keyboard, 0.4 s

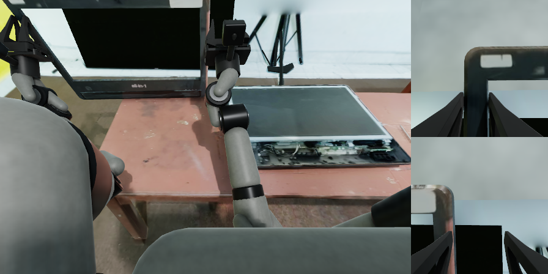R 47 186 539, -6 -52 85, 100 0 7, 53. L -454 182 545, -3 -73 68, 100 1 6, 25. Base. Camera 482, 0 74 67, 100 -1 0

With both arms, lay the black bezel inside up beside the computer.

R> d27 r5 s3 k1 L> a3 r1 s4 q1 x6
